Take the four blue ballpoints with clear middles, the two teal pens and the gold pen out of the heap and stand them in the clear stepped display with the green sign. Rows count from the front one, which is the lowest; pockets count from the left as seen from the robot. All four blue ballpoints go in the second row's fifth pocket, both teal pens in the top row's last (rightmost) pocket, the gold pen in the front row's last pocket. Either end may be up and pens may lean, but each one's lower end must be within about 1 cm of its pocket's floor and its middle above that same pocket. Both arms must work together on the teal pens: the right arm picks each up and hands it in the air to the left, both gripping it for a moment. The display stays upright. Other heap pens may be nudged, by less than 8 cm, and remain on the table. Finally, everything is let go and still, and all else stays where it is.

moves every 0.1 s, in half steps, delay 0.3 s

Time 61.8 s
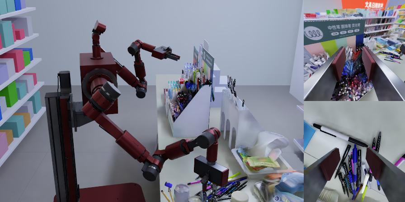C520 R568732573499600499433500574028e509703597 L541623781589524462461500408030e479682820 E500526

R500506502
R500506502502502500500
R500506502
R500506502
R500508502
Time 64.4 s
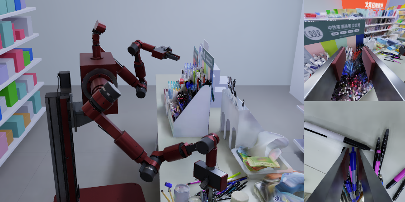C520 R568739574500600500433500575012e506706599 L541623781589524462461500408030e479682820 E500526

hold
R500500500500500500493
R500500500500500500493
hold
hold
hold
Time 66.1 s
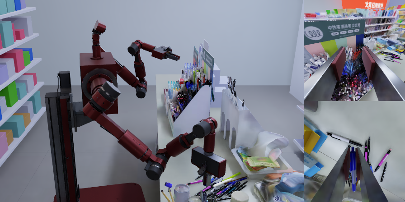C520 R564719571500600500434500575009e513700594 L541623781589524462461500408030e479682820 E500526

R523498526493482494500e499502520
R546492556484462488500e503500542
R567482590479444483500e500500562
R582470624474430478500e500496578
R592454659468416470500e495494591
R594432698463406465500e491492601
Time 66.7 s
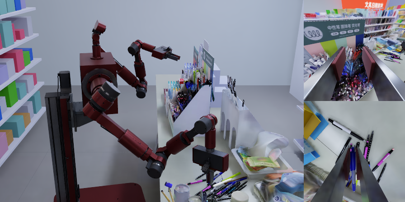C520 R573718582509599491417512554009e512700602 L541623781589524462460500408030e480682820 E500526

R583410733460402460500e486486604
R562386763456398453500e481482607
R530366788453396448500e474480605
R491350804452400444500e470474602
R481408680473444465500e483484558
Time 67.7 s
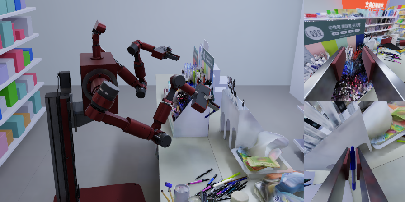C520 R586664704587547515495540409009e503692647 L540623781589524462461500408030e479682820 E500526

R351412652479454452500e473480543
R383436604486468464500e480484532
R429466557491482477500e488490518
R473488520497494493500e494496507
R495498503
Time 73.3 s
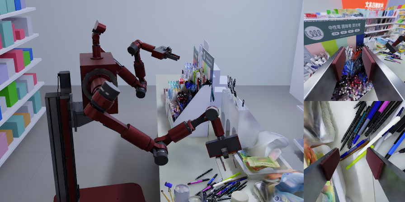C520 R597726604523594476408529525049e513697619 L540623781589524462461500408030e479682820 E500526

R467514447525538514500e518486459
R476506461518528510500e511490470
R488502481509516506500e506494483
R496500493504506501500e501498494
hold
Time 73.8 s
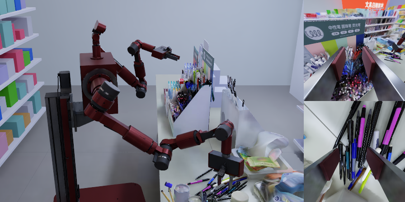C520 R587732585501600497425502566049e519694607 L540623781589524462461500408030e479682820 E500526

hold
hold
hold
R500502500500500500469
R500506500500500500469
R500508500500500500491
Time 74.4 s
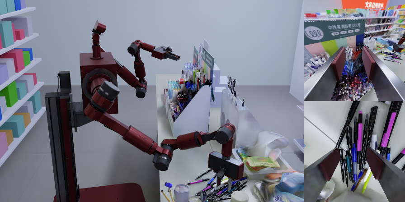C520 R586732585500600499427501568049e519693605 L540623781589524462461500408030e479682820 E500526

R500508502
R500506502
R500506502
R500506500
R498508500
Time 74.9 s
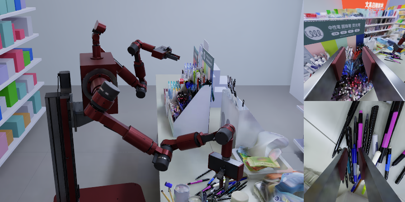C520 R586733585500600499427501568019e519694605 L540623781589524462461500408030e479682820 E500526

R498508500
R500506500
hold
hold
hold
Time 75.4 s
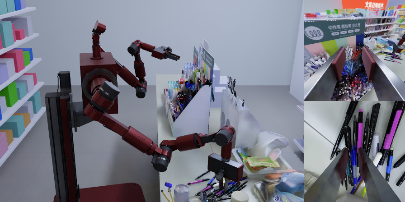C520 R586735585500600499427501568019e518694605 L540623781589524462461500408030e479682820 E500526

hold
R500504502502500499492
R500506502500500500492
R500506502
R500506502
R500506500
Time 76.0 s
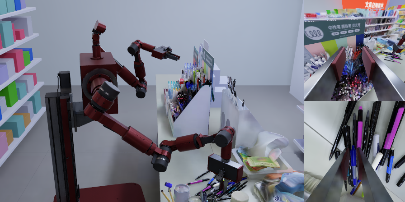C520 R586736585500600500427500568011e518695605 L540623781589524462461500408030e479682820 E500526

R500506502
R500506502
R500506500
R500506500
R500506500
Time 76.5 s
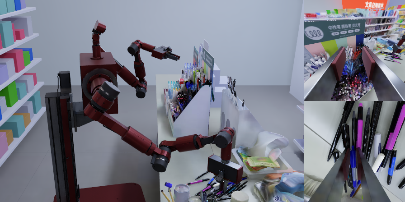C520 R586737585500600499427501568011e517695606 L540623781589524462461500408030e479682820 E500526

R500504500
hold
hold
hold
hold
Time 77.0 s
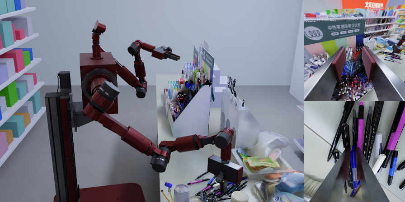C520 R586737585501600499427501568010e517695606 L541623781589524462461500408030e479682820 E500526

R505492505500500500513
R512484511500500500513
R514480511
R511480513
R511478513
R510482511
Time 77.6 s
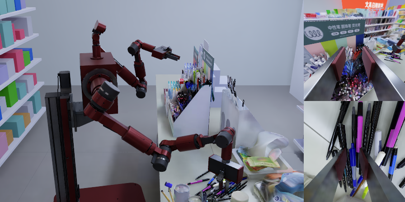C520 R588736587500600499427501568023e518694606 L541623781589524462461500408030e479682820 E500526

R516490512
R519498517
R520498521
R520498519
R520500519
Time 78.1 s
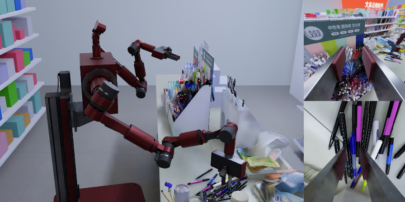C520 R591732590500600500427500569023e522690608 L541623781589524462461500408030e479682820 E500526

R520500519
R518498519
R512498511
R512500511
R513500513
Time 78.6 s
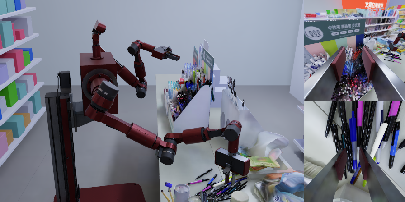C520 R596732596500600500427500569023e524686610 L541623781589524462461500408030e479682820 E500526

R512498511500498500500
R510498511
R510500511
R510500509
R509498506
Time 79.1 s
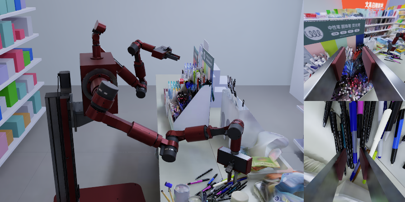C520 R599732599500600500427500568023e526684611 L541623781589524462461500408030e479682820 E500526

R508498508
R507500506e504496491
R505500505e504498491
R505500503
R505498503
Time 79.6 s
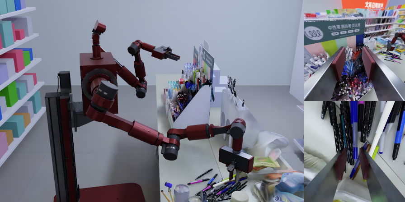C520 R602732601500600500426500568023e527682611 L541623781589524462461500408030e479682820 E500526

R505498505
R505500505
R505500505
R505500503
R505500503
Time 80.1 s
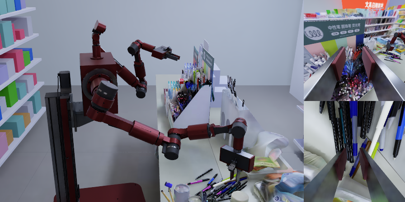C520 R603732602500600500426500568023e528681611 L541623781589524462461500408030e479682820 E500526

R505498505
R505498505
R505500505
R503500503
hold
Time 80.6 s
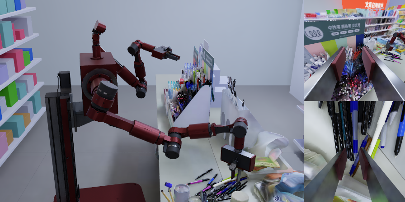C520 R604732604500600500426500568023e529679611 L541623781589524462461500408030e479682820 E500526

hold
hold
R492500490500500500495
R484500482500500500495
R482502481
R482502479
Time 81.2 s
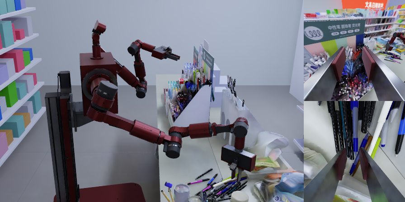C520 R605732604500600500426500568020e529680611 L541623781589524462461500408030e479682820 E500526

R486502482
R483502484
R480502481
R482502479
R484502482
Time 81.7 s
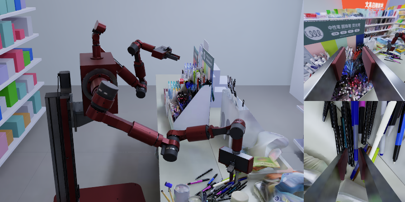C520 R600733599500600499426500568019e526684610 L541623781589524462461500408030e479682820 E500526

R485502484500502500500
R485502484
R487502487
R489502487
R490500489
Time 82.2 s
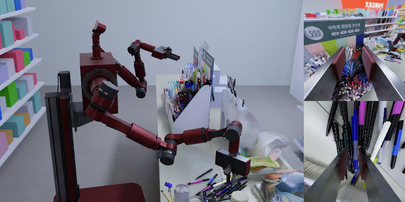C520 R596733594500600499427501568019e524688608 L541623781589524462461500408030e479682820 E500526

R490500489
R490502489
R492502492
R494500492
R494500492e495506486
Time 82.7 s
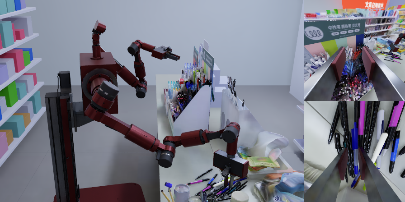C520 R593734591500600499427501568019e522690606 L541623781589524462461500408030e479682820 E500526

R495500495e497506487
R495502497
R494504499
R495502497
R495502497
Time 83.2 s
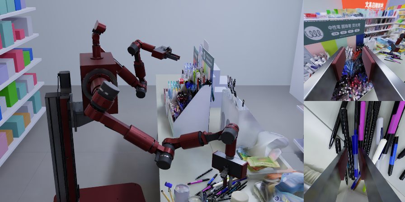C520 R591734589500600500427500568019e521691604 L540623781589524462461500408030e479682820 E500526

R494504499
R494504499
R494502499
R494502499
R494504499500502500500
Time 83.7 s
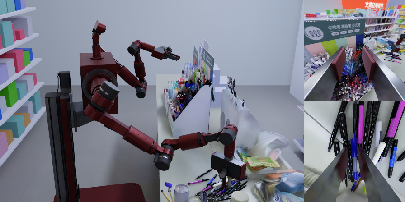C520 R590735588500600499427500569019e520693604 L541623781589524462461500408030e479682820 E500526

R495504497
R496502499
hold
hold
hold
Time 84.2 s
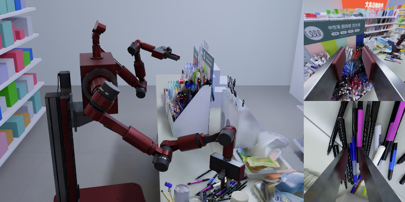C520 R588735588500600499428501569019e519694604 L541623781589524462461500408030e479682820 E500526

hold
R500502500500500500492
R500506502500498500492
R499506504
R499506504
R499506504
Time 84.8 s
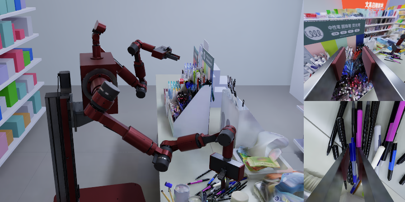C520 R588736588500600499427500569012e519694604 L541623781589524462461500408030e479682820 E500526

R501506504502498499500
R501504502
R500506500
R500506500
R500508500
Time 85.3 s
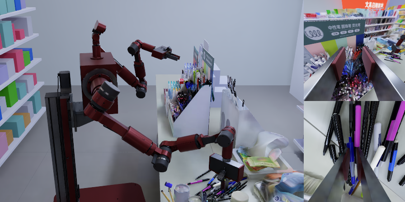C520 R588737589501600500427500568011e518695604 L541623781589524462461500408030e479682820 E500526

R500504500
hold
hold
hold
hold
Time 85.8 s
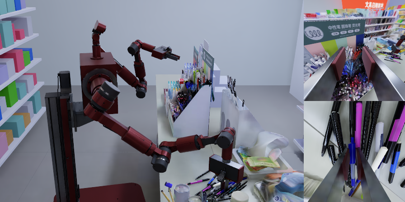C520 R588738589501600500427500568011e517695604 L541623781589524462461500408030e479682820 E500526

R500500500500500500494
R500500500500500500494
hold
hold
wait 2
R492476490493498504500e511490496
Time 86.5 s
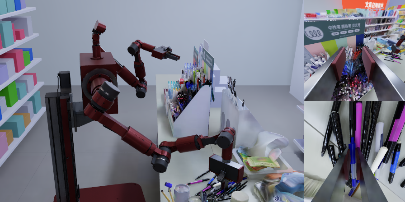C520 R588738589501600500427500568009e519694604 L541623781589524462461500408030e479682820 E500526

R473422467482498516500e531468489
R460382453476500523500e547450482
R467400464481504518500e537458482
R487456485492502506500e516482492
R499492496
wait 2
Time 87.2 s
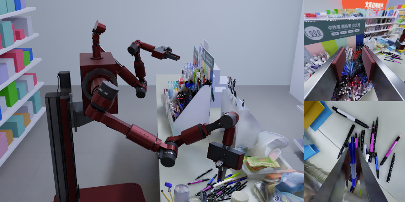C520 R581718582487598486427500568009e525688602 L541623781589524462461500408030e479682820 E500526

hold
R504498507498496500500e501500506
R518494529495482495500e499500522
R535486562490464489500e496502544
R549476596485448486500e493500566
R558464629480432481500e489498584
R562446664477418476500e481498598
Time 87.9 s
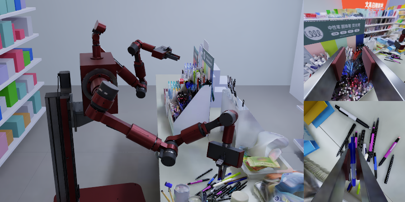C520 R584718587492598480418505557009e524687608 L541623781589524462461500408030e479682820 E500526

R559428696471410473500e476492605
R548406727466404468500e466488611
R525384756463402465500e459484616
R493366778460400460500e451480614
R460350788458400453500e444480608
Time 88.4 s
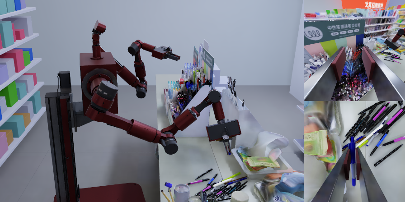C520 R600701634537587468408531478008e518686631 L541623781589524462460500408030e480682820 E500526

R422344782458406451500e440478599
R385342773458414449500e437474592
R358346748461424446500e438476580
R339358715465432447500e439478568
R337378678471444450500e446482555
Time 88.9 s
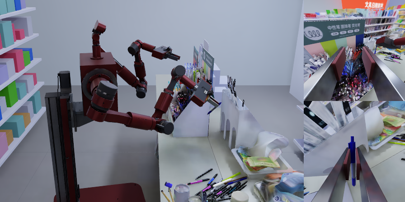C520 R586661708587550498481530406008e504681658 L541623781589524462461500408030e480682820 E500526

R356404633479458458500e456484541
R384430592484468470500e466488531
R430462552491482484500e479492518
R475486519497494493500e492496506
R495496503
